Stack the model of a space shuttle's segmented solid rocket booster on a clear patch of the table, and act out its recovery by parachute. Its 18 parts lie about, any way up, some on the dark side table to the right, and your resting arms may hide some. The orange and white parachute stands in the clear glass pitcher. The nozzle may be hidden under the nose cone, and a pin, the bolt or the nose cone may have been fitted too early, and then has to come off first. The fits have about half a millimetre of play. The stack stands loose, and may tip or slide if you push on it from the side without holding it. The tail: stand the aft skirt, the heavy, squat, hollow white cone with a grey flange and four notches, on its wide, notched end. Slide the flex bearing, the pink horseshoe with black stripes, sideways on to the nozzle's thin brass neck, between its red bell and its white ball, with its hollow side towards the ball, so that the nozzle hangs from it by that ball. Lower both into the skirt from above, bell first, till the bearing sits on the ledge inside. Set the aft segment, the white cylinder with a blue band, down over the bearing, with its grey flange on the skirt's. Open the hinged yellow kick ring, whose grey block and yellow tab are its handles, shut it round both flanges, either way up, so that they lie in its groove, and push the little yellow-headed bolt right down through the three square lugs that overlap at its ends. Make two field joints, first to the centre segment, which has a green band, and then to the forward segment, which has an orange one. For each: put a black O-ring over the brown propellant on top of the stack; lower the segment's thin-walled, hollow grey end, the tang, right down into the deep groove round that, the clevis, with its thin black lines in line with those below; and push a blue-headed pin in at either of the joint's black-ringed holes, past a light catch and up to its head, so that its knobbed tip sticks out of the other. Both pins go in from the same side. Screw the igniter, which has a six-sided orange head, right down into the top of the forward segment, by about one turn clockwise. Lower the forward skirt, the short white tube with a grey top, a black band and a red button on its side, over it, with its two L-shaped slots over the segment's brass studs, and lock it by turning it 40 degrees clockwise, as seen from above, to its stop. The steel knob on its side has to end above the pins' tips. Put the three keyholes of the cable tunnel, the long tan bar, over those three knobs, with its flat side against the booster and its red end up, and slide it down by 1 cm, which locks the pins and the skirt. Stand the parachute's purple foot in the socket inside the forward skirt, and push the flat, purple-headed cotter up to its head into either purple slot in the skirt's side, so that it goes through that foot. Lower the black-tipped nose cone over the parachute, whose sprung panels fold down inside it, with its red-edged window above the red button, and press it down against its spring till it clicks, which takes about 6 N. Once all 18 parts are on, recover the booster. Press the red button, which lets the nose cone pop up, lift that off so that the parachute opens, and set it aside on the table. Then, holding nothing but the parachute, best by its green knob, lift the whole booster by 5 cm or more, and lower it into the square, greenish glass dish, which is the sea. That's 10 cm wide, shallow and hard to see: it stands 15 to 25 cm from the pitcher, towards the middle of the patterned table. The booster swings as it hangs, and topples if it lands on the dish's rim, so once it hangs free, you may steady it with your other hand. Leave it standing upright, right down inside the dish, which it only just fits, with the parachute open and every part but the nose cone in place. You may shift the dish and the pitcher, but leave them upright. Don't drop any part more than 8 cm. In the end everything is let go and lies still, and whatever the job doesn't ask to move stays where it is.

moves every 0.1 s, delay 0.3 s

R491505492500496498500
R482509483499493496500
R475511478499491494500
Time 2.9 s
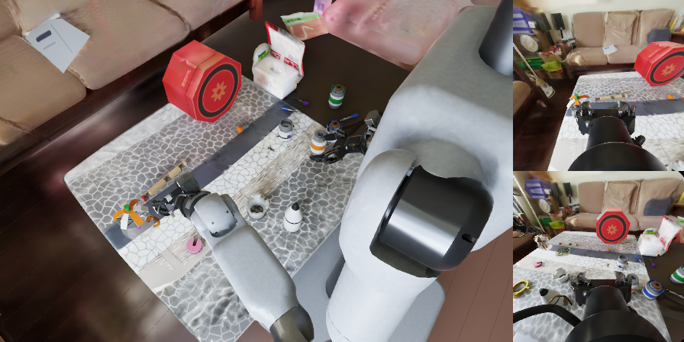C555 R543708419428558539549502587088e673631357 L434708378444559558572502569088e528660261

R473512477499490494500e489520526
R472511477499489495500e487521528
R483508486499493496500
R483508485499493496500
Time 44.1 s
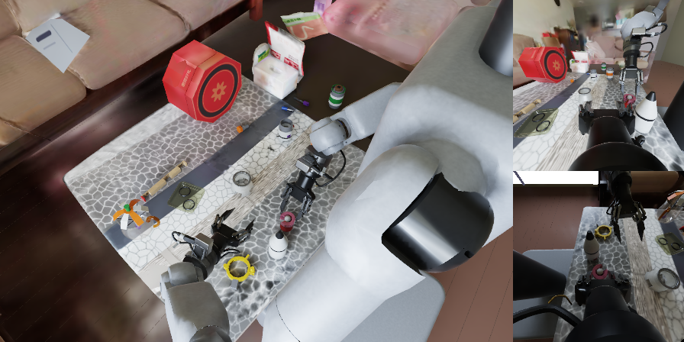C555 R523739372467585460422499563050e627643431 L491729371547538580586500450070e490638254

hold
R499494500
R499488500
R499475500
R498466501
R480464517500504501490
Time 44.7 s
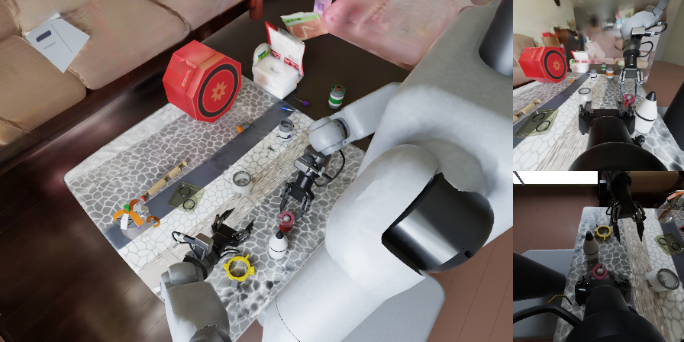C555 R524736372468586460422500563050e627642433 L491729371547538580586500450070e490638254

R465468533500508501490
R454474546501511501490
R454479546500512501490
R453489549500512501490
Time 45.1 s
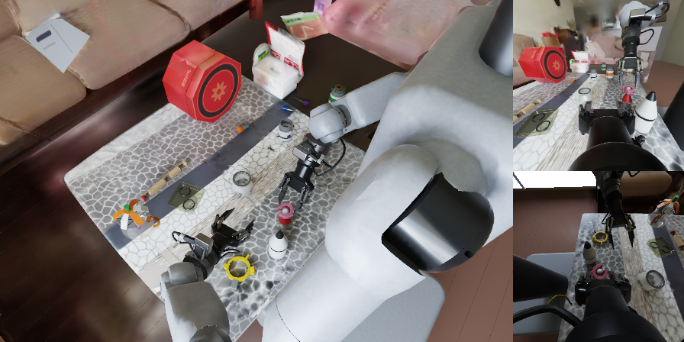C555 R517724378466586462426500567050e625640435 L491729371547538580586500450070e490638254

R452498552501512500490
R458505546501511499490e465485518
R465508541502509500490e472494508
R476508529501506500490
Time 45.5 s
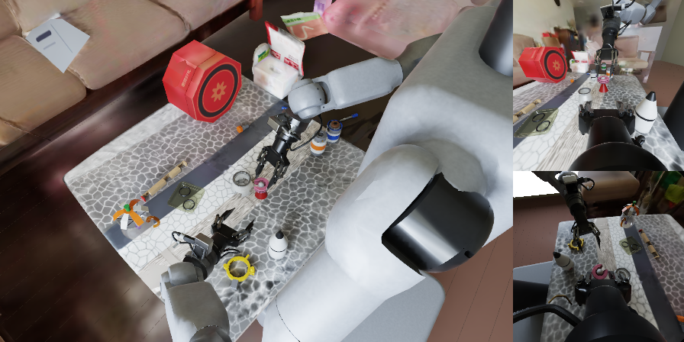C555 R498719396459585467438500578050e615638440 L491729371547538580586500450070e490638254

R483506519500505500490
R490502510
R496499504
R498498500
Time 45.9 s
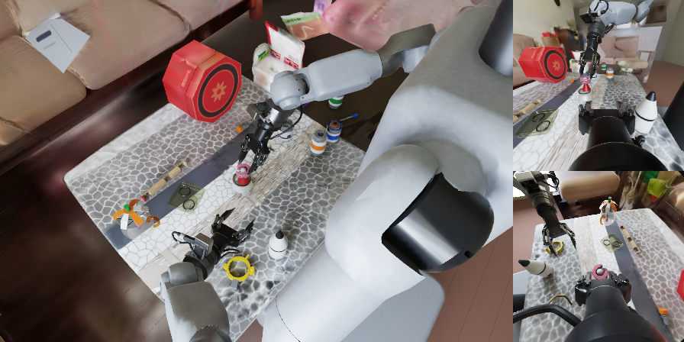C555 R487722409456586473446500584050e606636443 L491729371547538580586500450070e490638254

R498498500
R498498500
R498498500
R498498500
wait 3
Re496489509
Re491477518
R502501503e488471521
R503502503e487471519
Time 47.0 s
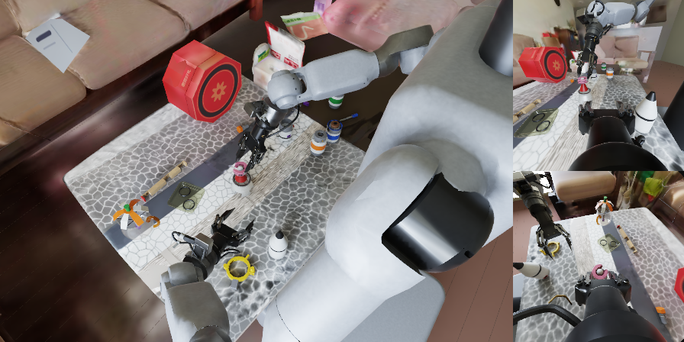C555 R486722408455585472447500585050e604634444 L491729371547538580586500450070e490638254

R503502503e486471517
R503502503e485471515
R503502503e483470514
R503502503e482470512
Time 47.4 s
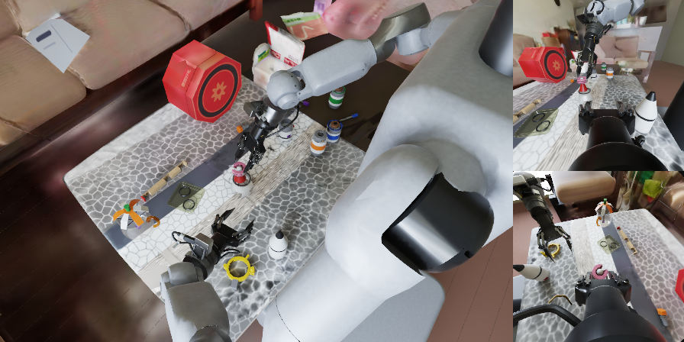C555 R485721408455585472447500585050e598623451 L491729371547538580586500450070e490638254

R503502503e481471510
R502501501e479471508
R502502502e478471506
R502501502e477471504
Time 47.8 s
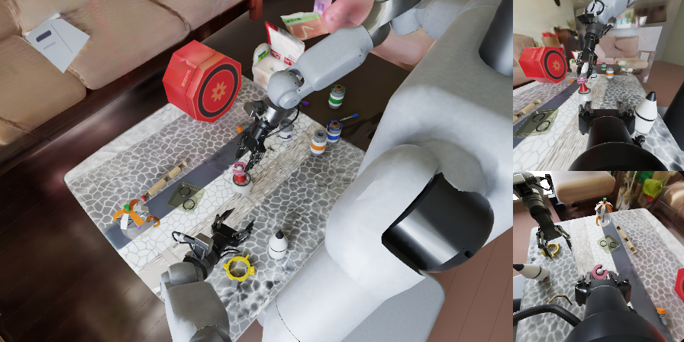C555 R486721409455585472447500585050e591611456 L491729371547538580586500450070e490638254

R503502502e484480502
R503502503
R502502500
hold
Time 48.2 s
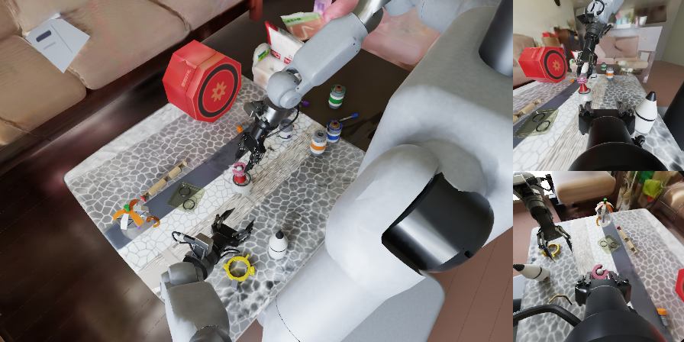C555 R486721409455585473447499585049e584602458 L491729371547538580586500450070e490638254

hold
hold
hold
hold
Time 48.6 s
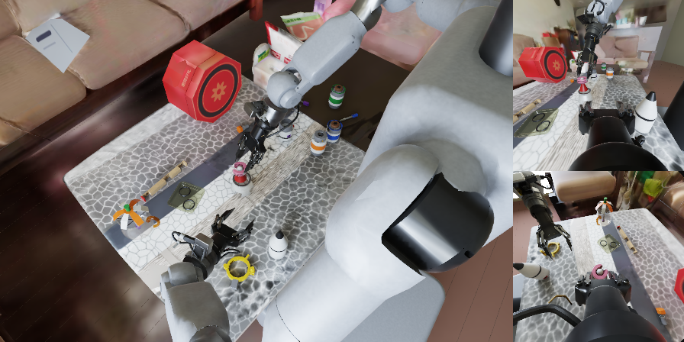C555 R486722409456585473447499585049e582600458 L491729371547538580586500450070e490638254

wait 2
R501501501
R501502501
R501502500
R502503500
R502503500
R502504500
R502504500
R502504499
R501504499
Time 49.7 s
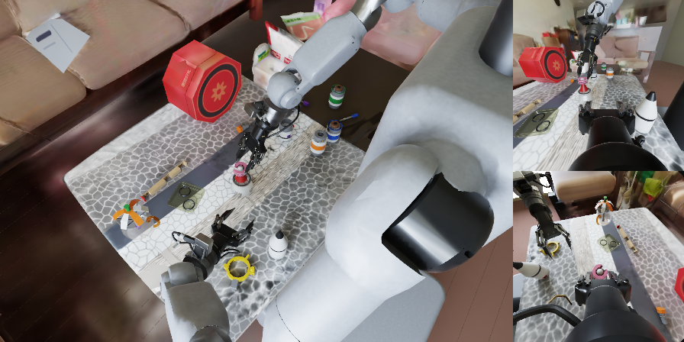C555 R486723410456585473447499585049e582600458 L491729371547538580586500450070e490638254

R501505499
R501506499
R502506499
R501505499
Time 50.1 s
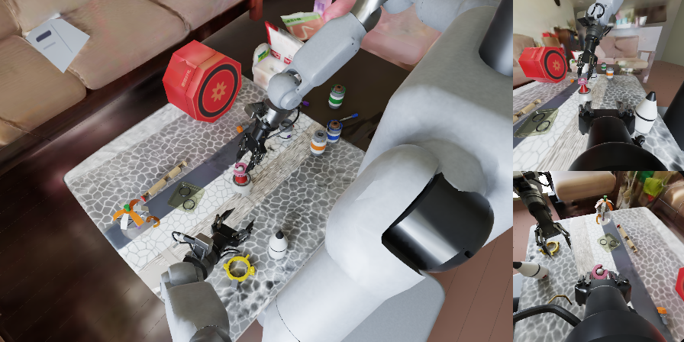C555 R486724410456585473447499585049e582601458 L491729371547538580586500450070e490638254

R501504498
R500503499
R500502500
R501502501
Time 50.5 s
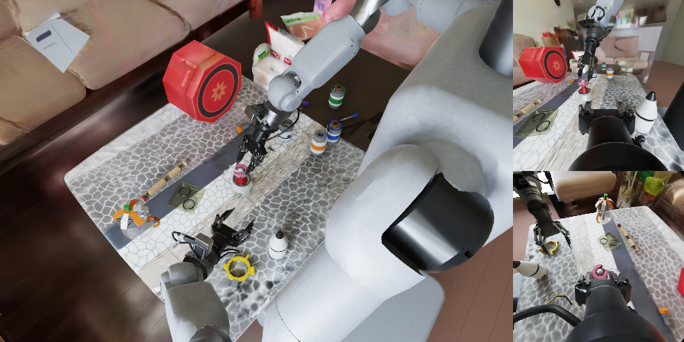C555 R486725409456585473447499585049e582602457 L491729371547538580586500450070e490638254

R502502501
R502502500
R502503500
R502505499
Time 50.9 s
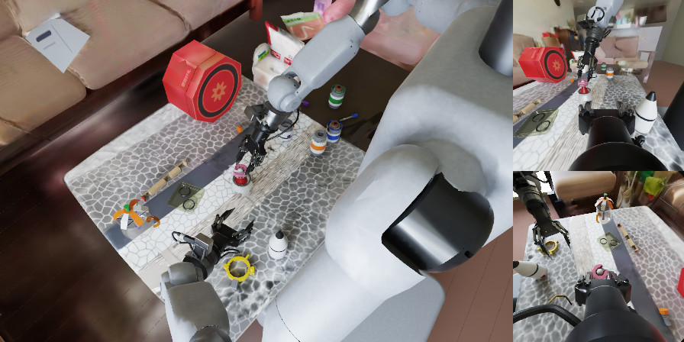C555 R486725409456585473447499585049e582602457 L491729371547538580586500450070e490638254

R502507499
R502508499
R501509500
R501507500500500501490
R501507500
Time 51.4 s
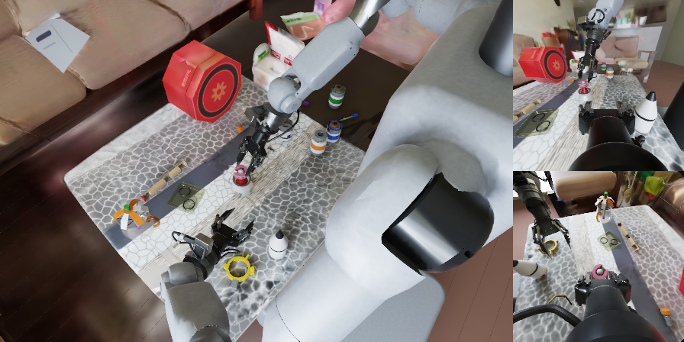C555 R487728409456585473447499585049e581603457 L491729371547538580586500450070e490638254

R502509501
R502508501
R501507499
R501508500499500500490
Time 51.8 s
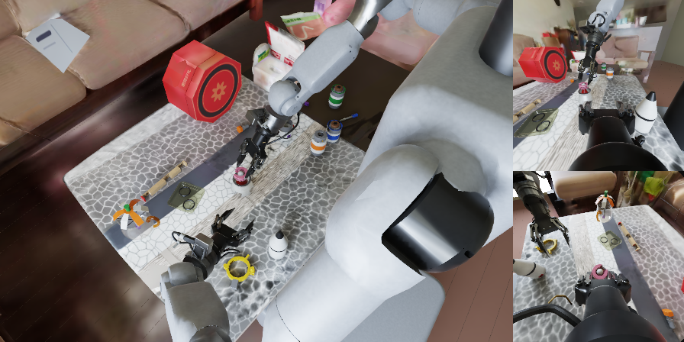C555 R487730410455585473447499585049e581605456 L491729371547538580586500450070e490638254

R502507500
R502505501
R501502499
R501501498
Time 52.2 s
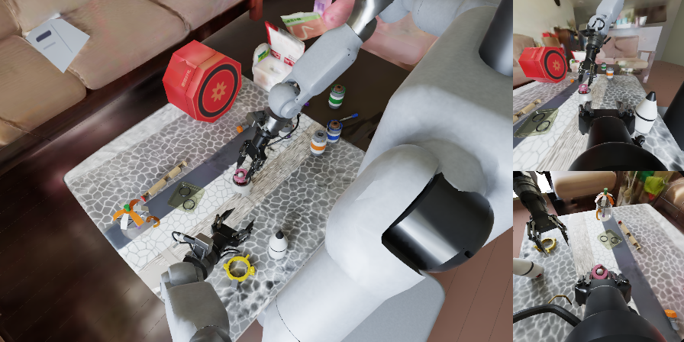C555 R487732410455585472447500585049e581606456 L491729371547538580586500450070e490638254

R501501498
R501501499
R501501499
R501501498
R501501499
hold
R501501499
R501501499
R501501499
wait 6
R501500500501500499490
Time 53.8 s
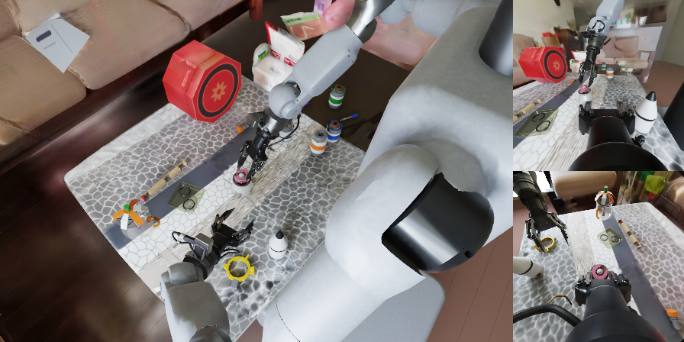C555 R487733410455585472447500585049e581606455 L491729371547538580586500450070e490638254

hold
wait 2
R500501501
R500503500
R500505500
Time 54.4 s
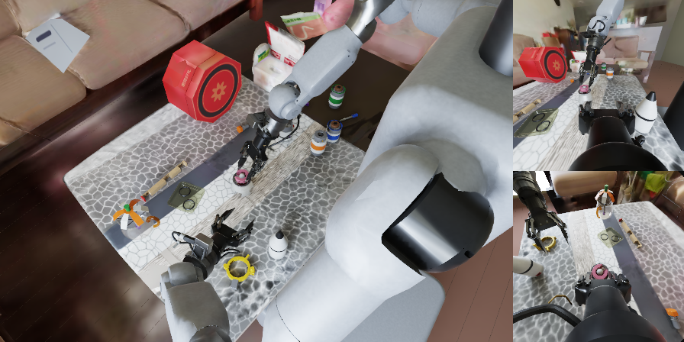C555 R487733410455585473447499585049e580607455 L491729371547538580586500450070e490638254

R500507500
R500505500
R500502500
R500501501
hold
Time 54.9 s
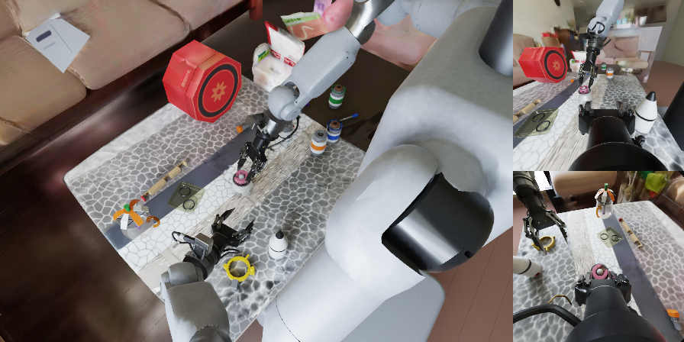C555 R487735410455585473447499585049e580607455 L491729371547538580586500450070e490638254

R501501501500500499520
R501501501500500499520
R500500501500500500518
R500500501500501500506
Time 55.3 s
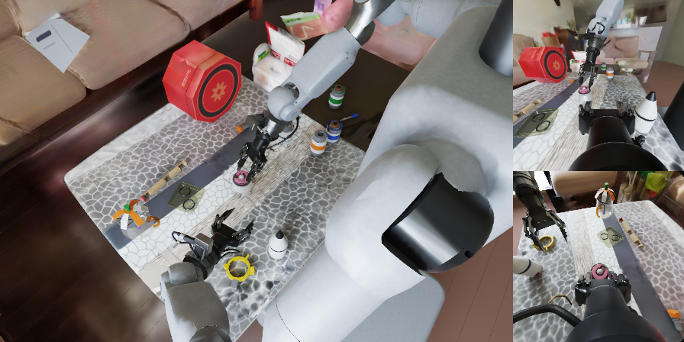C555 R487735410456585473447500585057e579607455 L491729371547538580586500450070e490638254

hold
hold
hold
hold
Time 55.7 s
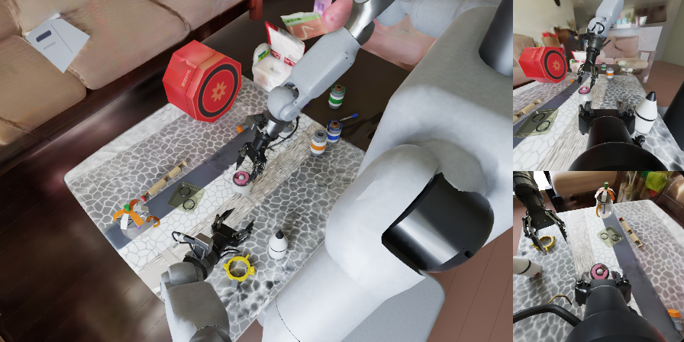C555 R487735410456586473447500585068e581606456 L491729371547538580586500450070e490638254

R508486505
R515471509
R528469519495506500512
R540476521489512498512
R552484529486518496508
R550482529485519497500
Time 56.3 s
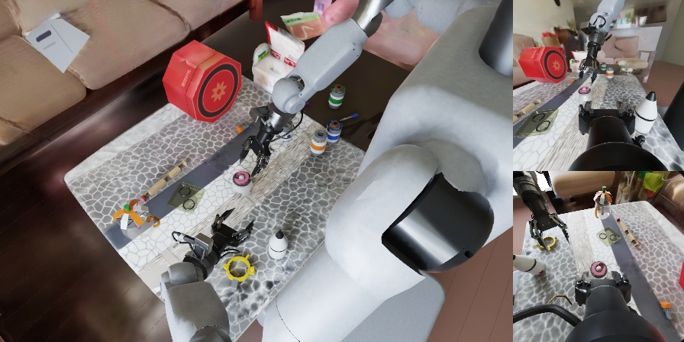C555 R493726414455585472451502587072e590602458 L491729371547538580586500450070e490638254

R553484530485520497500
R553486529485520497500
R553487530486520497500
R553488532487520496500
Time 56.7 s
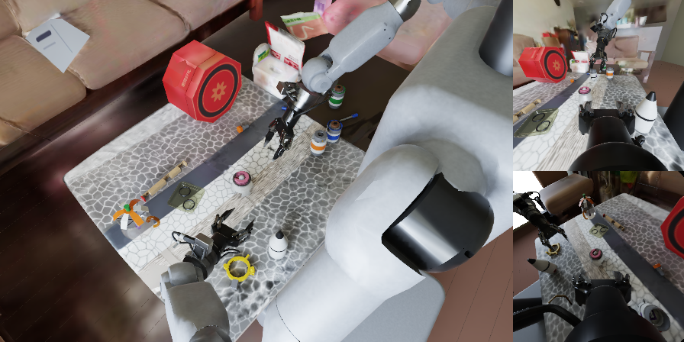C555 R517719428451580467481527594080e616594460 L491729371547538580586500450070e490638254

R554493531492520496500
R555498531497519496500
R556504527504519495500
R554508528509519495500
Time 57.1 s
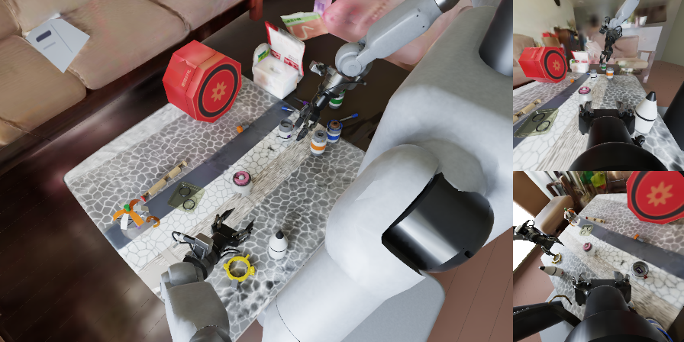C555 R536715440446578469506540591080e635588457 L491729371547538580586500450070e490638254

R554512522514518494500
R555517524519518492500
R547516516517515493500
R541515513514512495500
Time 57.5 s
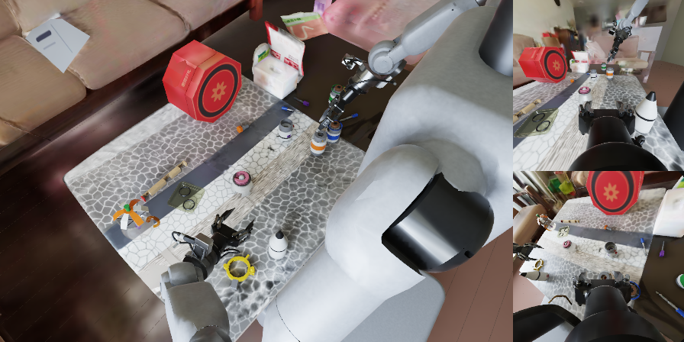C555 R559718455447585497536526590080e651583450 L491729371547538580586500450070e490638254

R530511510510508496500
R522509506507506496500
R508503503504503499500
R502502497
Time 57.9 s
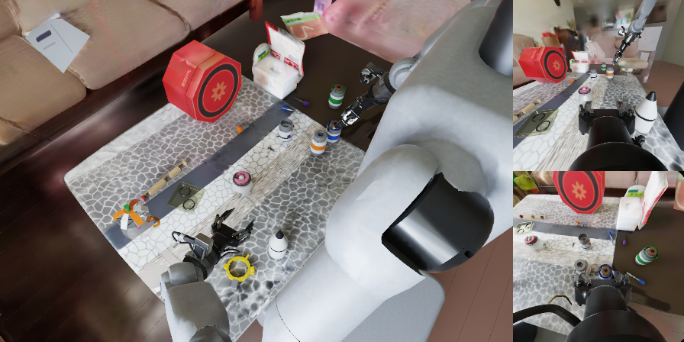C555 R576724463457586527554501584080e655581447 L491729371547538580586500450070e490638254

hold
hold
hold
R495511503
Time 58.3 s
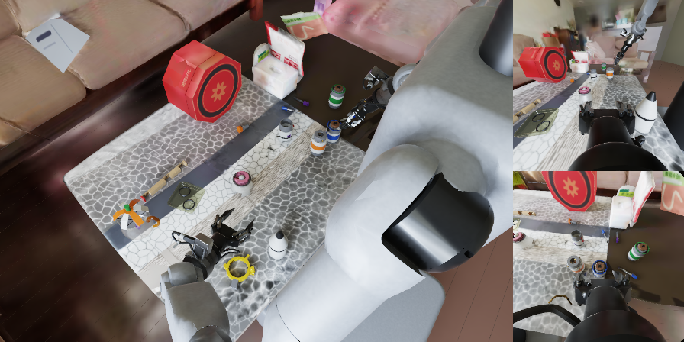C555 R578724463457586529556499583080e654582448 L491729371547538580586500450070e490638254

R492519508
R492519510
R496516508
R496513505
R497511505
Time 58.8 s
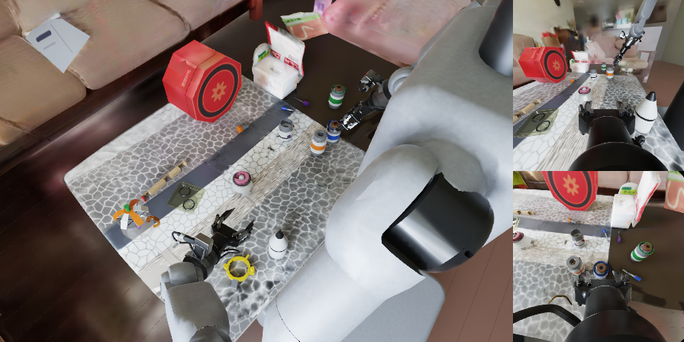C555 R574730465457585529555500583080e649586451 L491729371547538580586500450070e490638254

R499507504
R499506503
R498507502
R497507502
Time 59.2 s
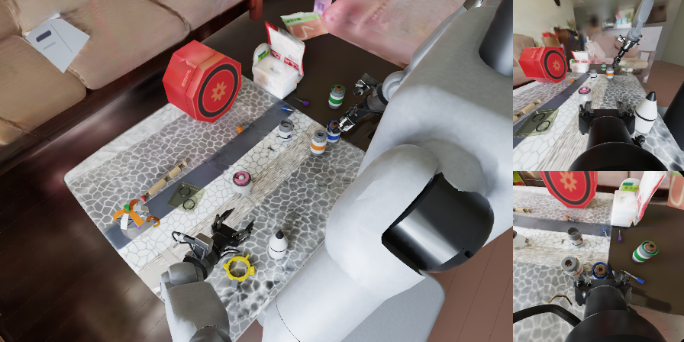C555 R573734467457586529555499583080e645588453 L491729371547538580586500450070e490638254

R498507503
R498507503
R498505503
R499502502500500500460
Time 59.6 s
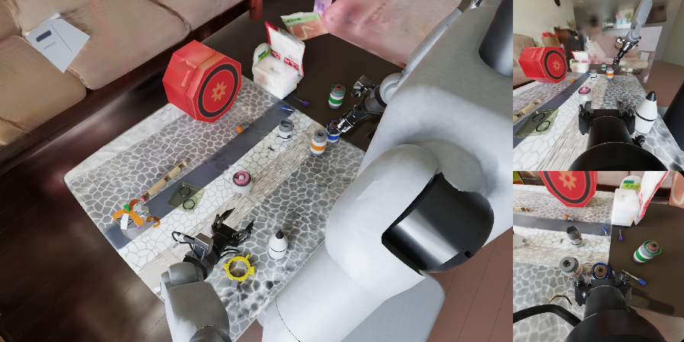C555 R572736467457586529555500583080e643590454 L491729371547538580586500450070e490638254

R500500501500500500460
R500500501500500500460
R500500501500500500460
R500500501500500500460
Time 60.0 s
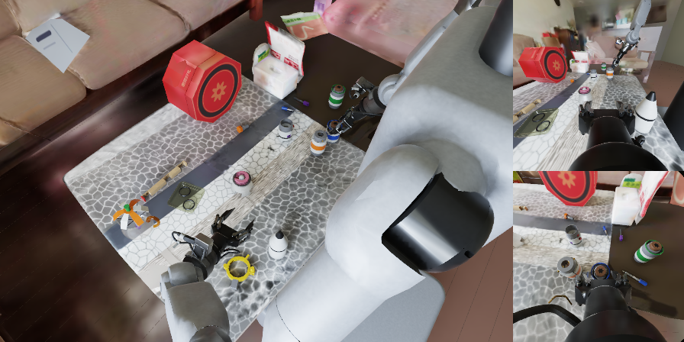C555 R571738468457586529555499583056e642591454 L491729371547538580586500450070e490638254

R500500501500500500460
hold
hold
hold
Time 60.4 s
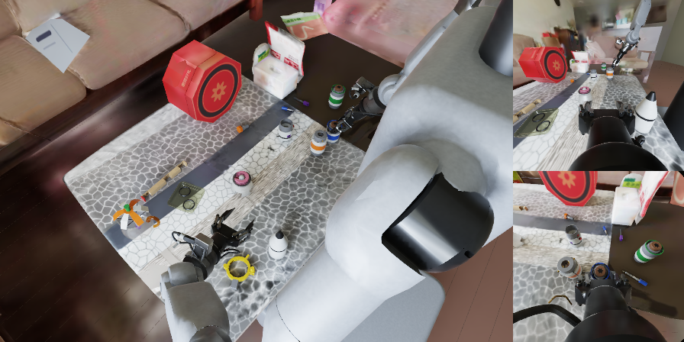C555 R572737468458586529555499583056e645589453 L491729371547538580586500450070e490638254

hold
R500485501
R500470501
R489451504501494501490
R479441504500487501490
R468443501501484502490
R461451494501483502490
R451468478500482502490
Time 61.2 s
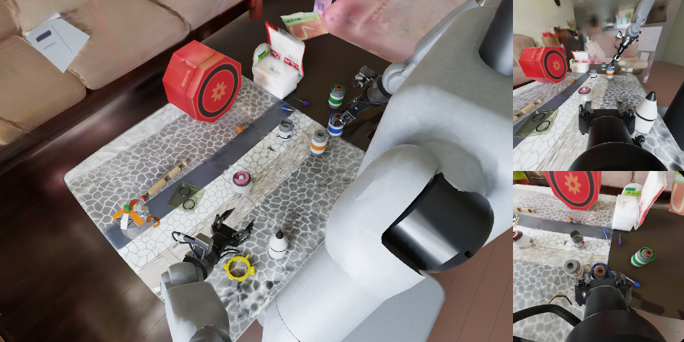C555 R569719468455587523544499590056e653583449 L491729371547538580586500450070e490638254

R444480471501483502490
R440489461500481501490
R439490461500481501490
R440490462500481501490
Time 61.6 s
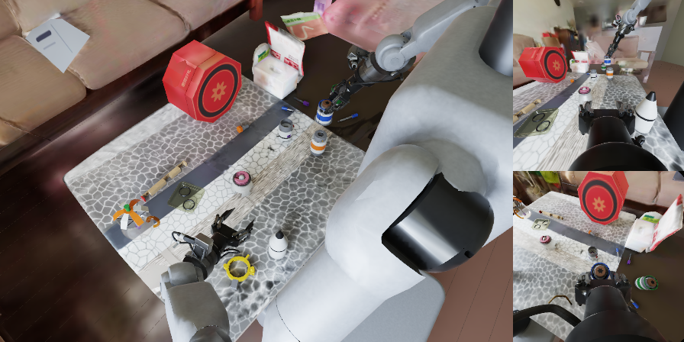C555 R553709461451586513523499597056e654581448 L491729371547538580586500450070e490638254

R441490462500482501490
R442495464501483501490
R443499464501484501490
R446505463500486500490
